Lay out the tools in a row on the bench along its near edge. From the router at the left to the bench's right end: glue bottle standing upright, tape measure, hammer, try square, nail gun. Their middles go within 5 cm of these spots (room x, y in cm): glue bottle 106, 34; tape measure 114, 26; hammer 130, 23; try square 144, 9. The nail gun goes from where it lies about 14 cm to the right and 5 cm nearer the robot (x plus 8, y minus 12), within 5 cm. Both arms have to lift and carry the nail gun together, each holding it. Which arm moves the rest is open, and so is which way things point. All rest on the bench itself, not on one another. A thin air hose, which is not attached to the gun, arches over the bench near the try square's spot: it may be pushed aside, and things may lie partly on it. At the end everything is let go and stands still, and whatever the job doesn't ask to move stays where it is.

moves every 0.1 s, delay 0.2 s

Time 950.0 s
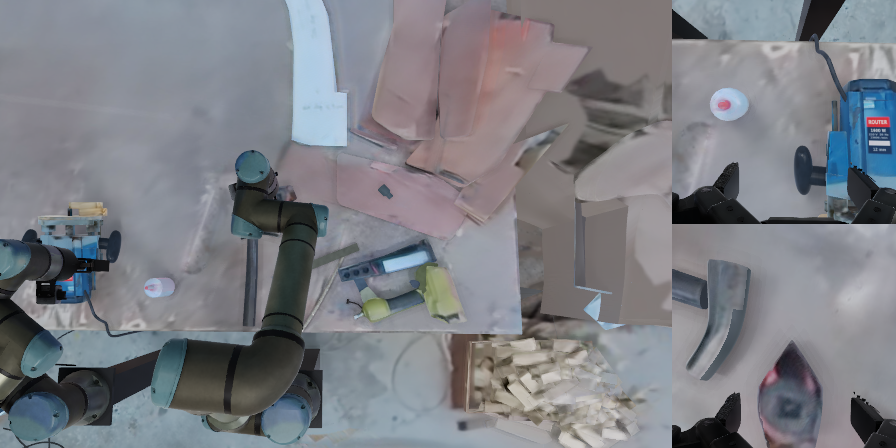C582 R455832320500600500469500595087 L347792266500600500400500501087

R503501502500499499500
R503501502
R503501502
R502501502
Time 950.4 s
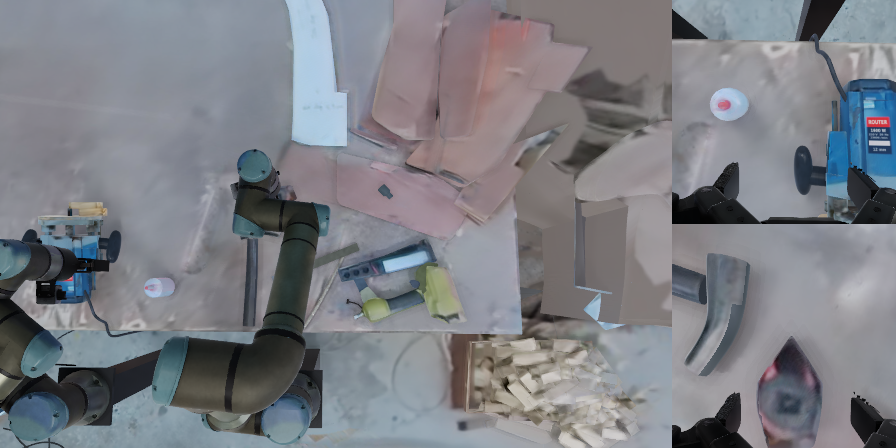C582 R456832320500600500469500595087 L347792266500600500400500501087

R503501501
R503501502500499500500
R503500502
R503501502
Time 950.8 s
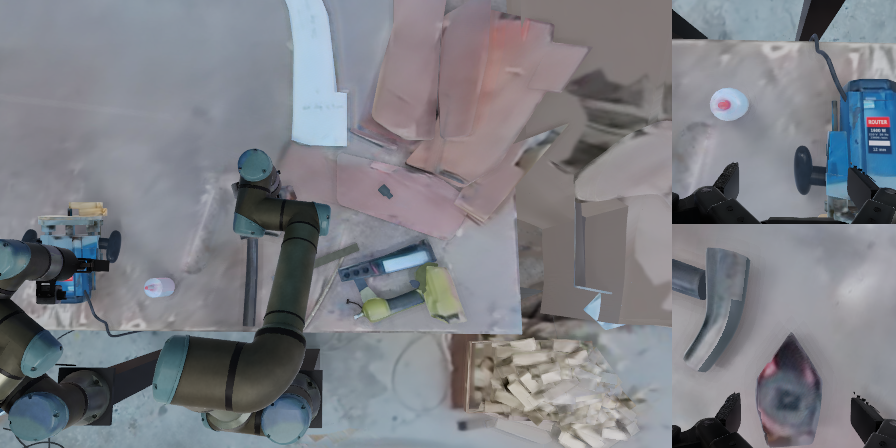C582 R457833321501600500468500595087 L347792266500600500400500501087

R503501501
R503501501
hold
hold
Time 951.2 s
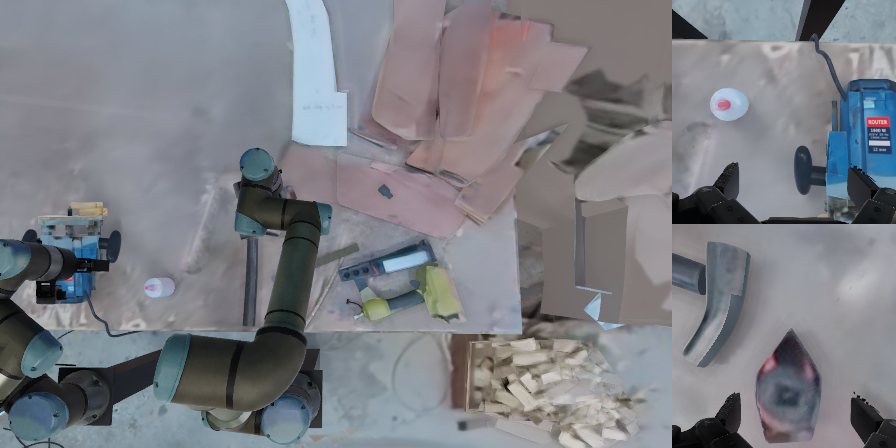C582 R458833321501600500467500595087 L347792266500600500400500501087

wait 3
R500504500
R500508500
R500512500
R500512499
R500512499
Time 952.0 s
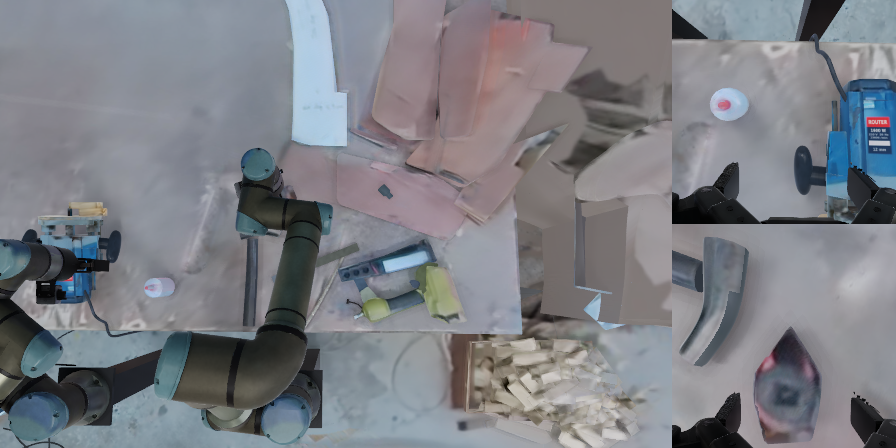C582 R458834322501600500467500595087 L347792266500600500400500501087

R500512499
R500512499
R500511499
R500510499
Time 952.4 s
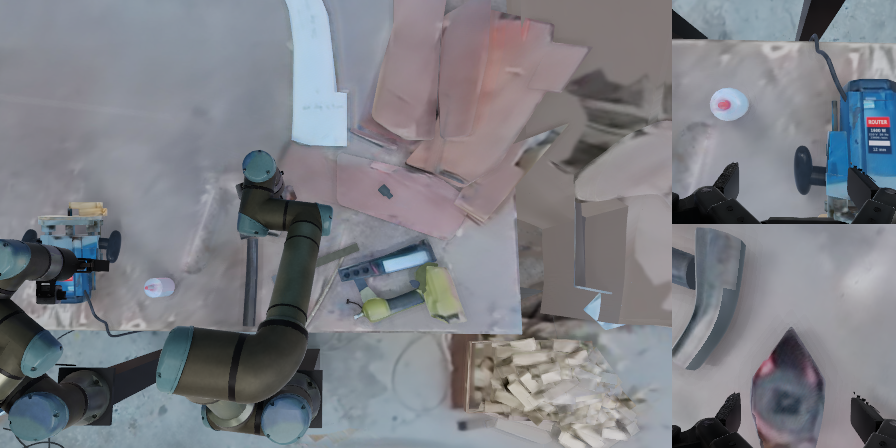C582 R458838322501600500467500595087 L347792266500600500400500501087

R500509499
R500508499
R500508499
R500507500
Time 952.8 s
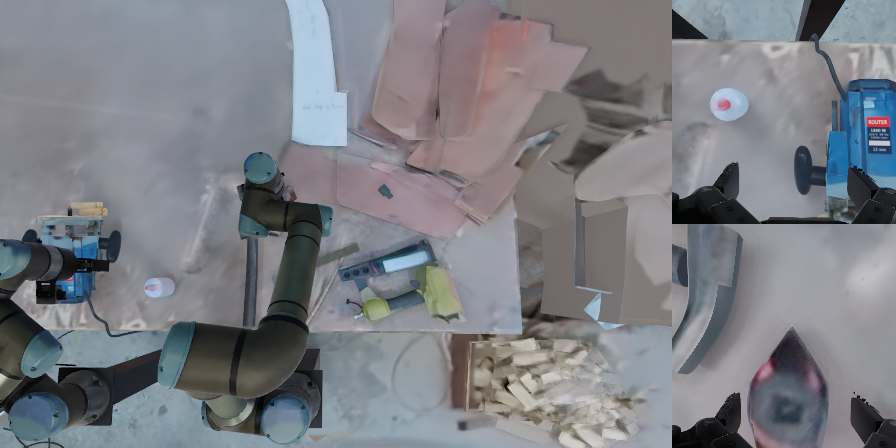C582 R458842322501600500467500595087 L347792266500600500400500501087

R500507499
R500506499
R500505499
R500505500
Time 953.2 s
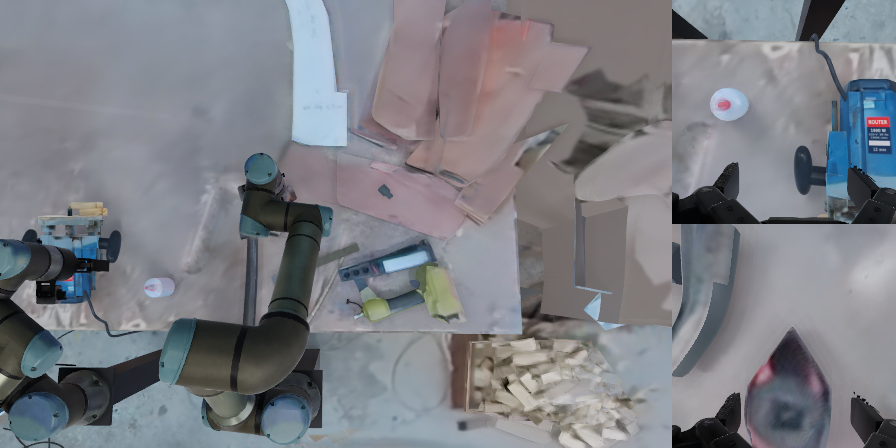C582 R458844322501600500467500595087 L347792266500600500400500501087

R500504499
R500504499
R500504499
R500504500
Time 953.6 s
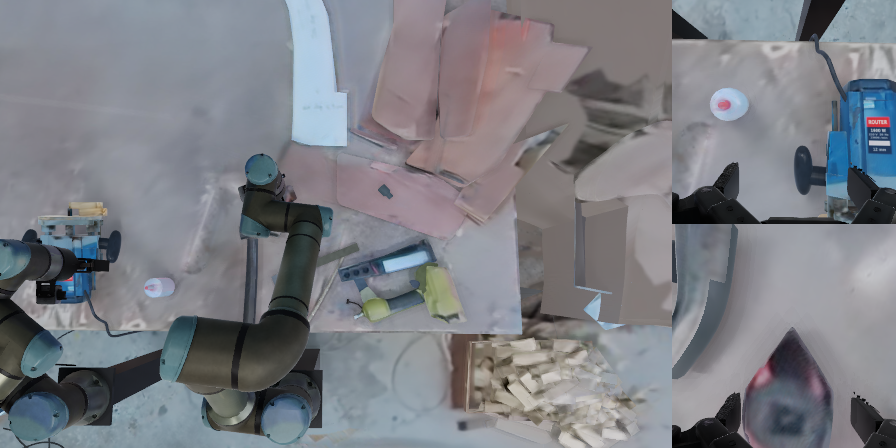C582 R458845322501600500467500595087 L347792266500600500400500501087

R500504499
R500503499
R500503499
R500503499
